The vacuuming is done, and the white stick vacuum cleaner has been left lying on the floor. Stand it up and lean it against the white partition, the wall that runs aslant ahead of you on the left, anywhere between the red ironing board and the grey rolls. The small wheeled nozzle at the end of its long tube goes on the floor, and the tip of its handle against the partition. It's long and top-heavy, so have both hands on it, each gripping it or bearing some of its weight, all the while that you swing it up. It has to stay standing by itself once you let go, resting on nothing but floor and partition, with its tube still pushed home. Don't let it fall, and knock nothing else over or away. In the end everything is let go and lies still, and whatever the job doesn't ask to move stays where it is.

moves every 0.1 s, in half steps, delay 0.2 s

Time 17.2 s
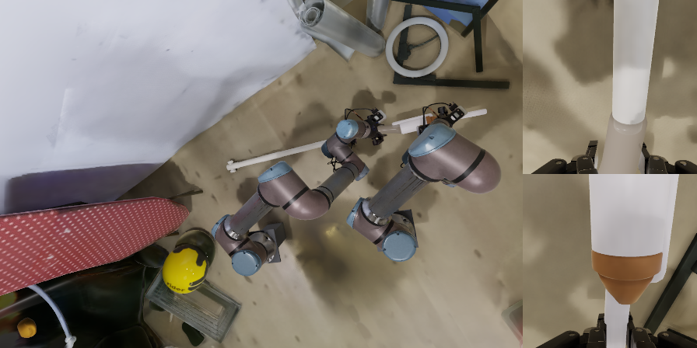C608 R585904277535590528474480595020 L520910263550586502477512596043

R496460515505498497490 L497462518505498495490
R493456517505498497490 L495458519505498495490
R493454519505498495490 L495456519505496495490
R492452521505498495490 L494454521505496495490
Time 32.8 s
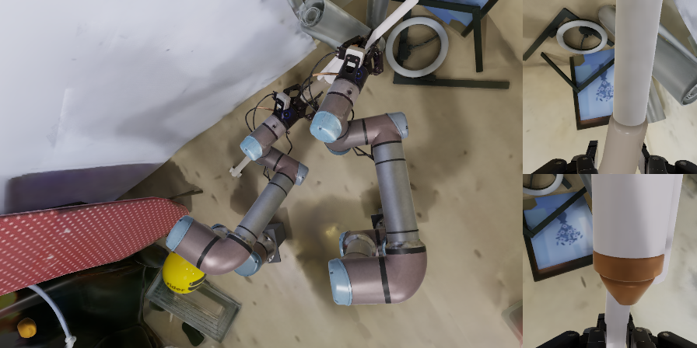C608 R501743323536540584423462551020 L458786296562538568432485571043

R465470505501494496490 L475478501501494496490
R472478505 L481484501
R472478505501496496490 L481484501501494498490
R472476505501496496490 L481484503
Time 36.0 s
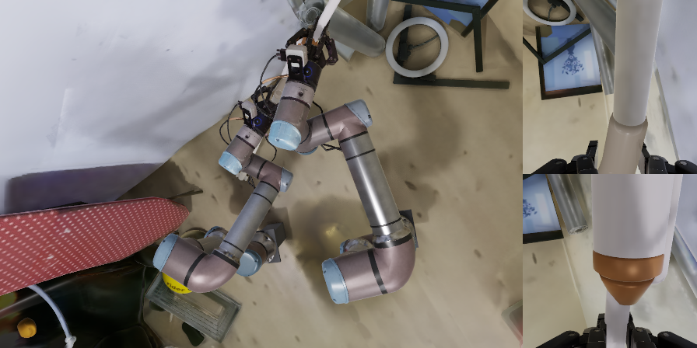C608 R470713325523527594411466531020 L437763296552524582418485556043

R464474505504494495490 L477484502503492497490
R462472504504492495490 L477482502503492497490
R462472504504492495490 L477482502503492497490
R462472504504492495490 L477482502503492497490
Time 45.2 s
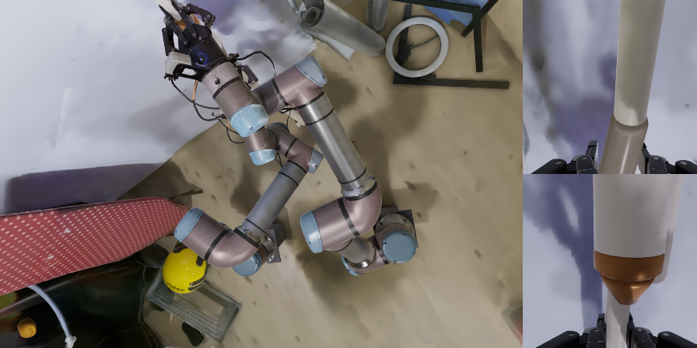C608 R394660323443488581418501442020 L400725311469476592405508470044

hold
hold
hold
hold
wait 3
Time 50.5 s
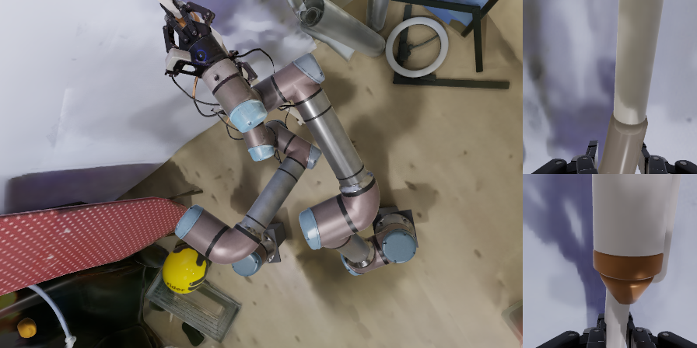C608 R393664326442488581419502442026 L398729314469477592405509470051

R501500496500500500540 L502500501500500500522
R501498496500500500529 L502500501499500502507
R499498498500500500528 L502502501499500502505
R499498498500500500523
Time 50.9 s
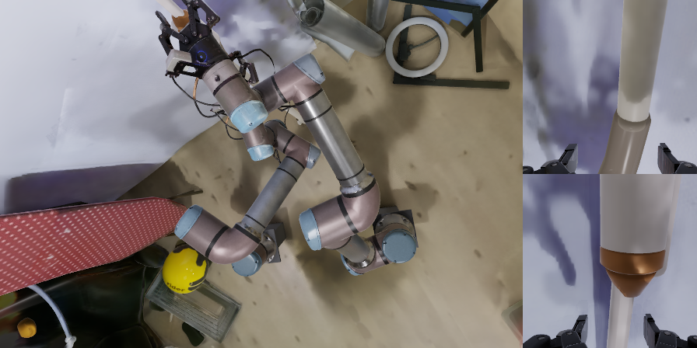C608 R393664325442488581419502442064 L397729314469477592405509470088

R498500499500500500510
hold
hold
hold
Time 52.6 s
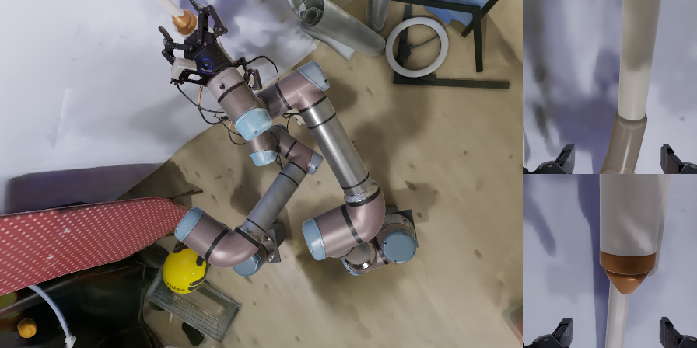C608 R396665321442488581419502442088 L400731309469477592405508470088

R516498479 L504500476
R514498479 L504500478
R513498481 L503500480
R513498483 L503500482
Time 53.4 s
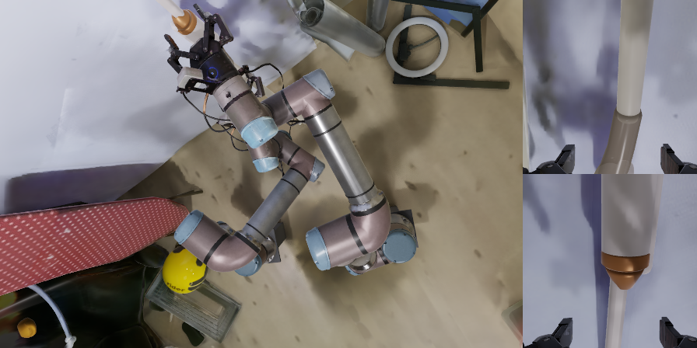C608 R399665317442488581419502442088 L401732304469477592405508470088

R509498488 L501498488
R509498490 L501498490
R507498489 L501498490
R507498489 L501498490
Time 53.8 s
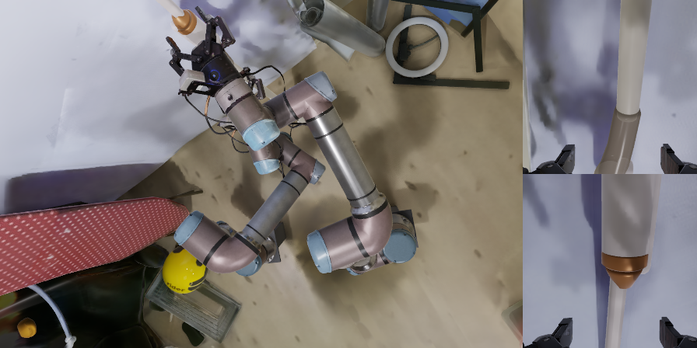C608 R400665315442488581419502442088 L402732303469477592405508470088

R507496489 L501496490
R507496489 L501496490
R507496489 L501496490
R507498489 L501498490
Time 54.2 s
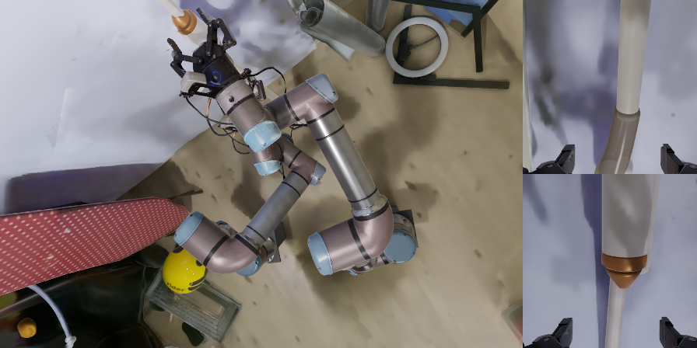C608 R400665315442488581419502442088 L402733302469477592405508470088

R507498489 L501498490
R507498489 L501498490
R506498491 L498498491
R506496493 L498496493
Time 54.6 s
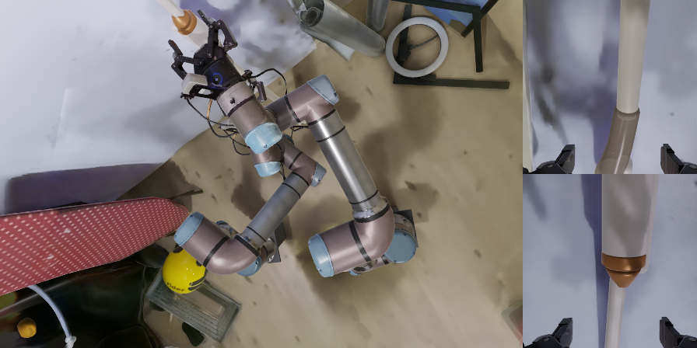C608 R401666314442488581419502442087 L402733301469477592405508470088

R505496495 L497496495
R503496497 L499496496
R503496497 L499496498
R503496497 L499496498
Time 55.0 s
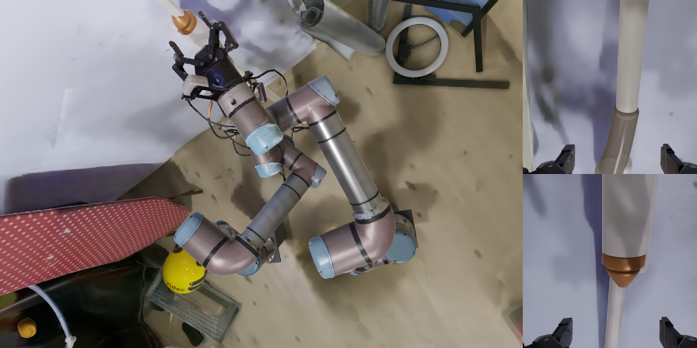C608 R401665313442488581419502442087 L402733300469477592405508470088

R502498499 L499496498
hold
hold
hold
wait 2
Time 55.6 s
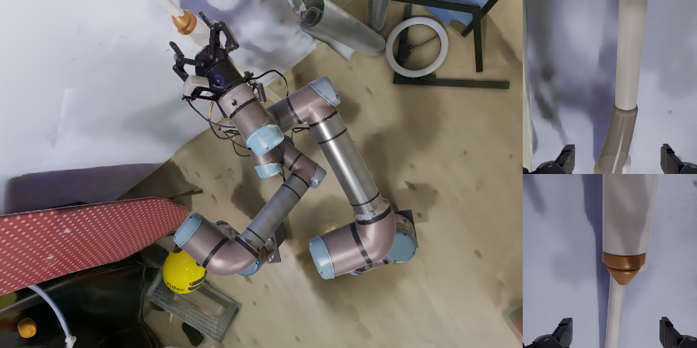C608 R402665313442488581419502442087 L402732300469477592405509470088

hold
hold
hold
hold
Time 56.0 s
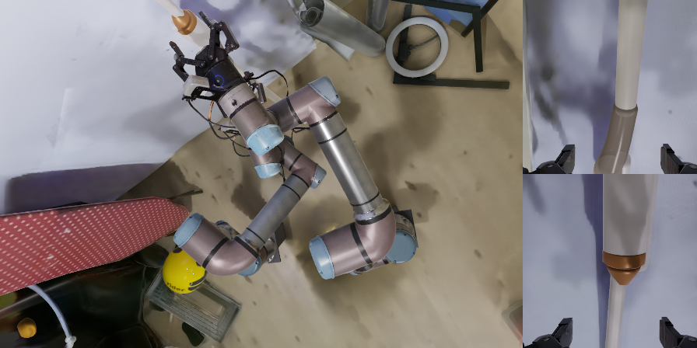C608 R402665313442488581419502442087 L402732300469477592405509470088

hold
hold
hold
hold
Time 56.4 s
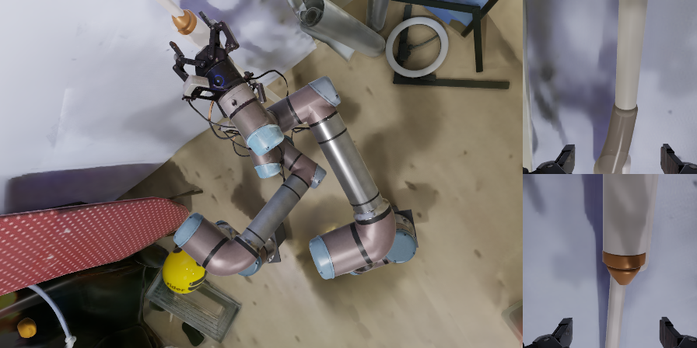C608 R402665313442488581419502442087 L402732300469477592405509470088

hold
hold
hold
hold
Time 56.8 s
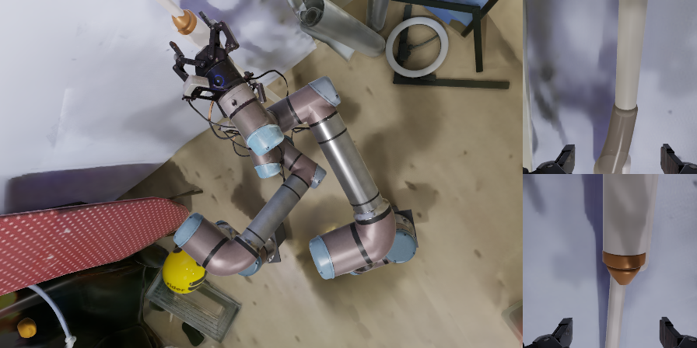C608 R402665313442488581419502442087 L402732300469477592405509470088

done
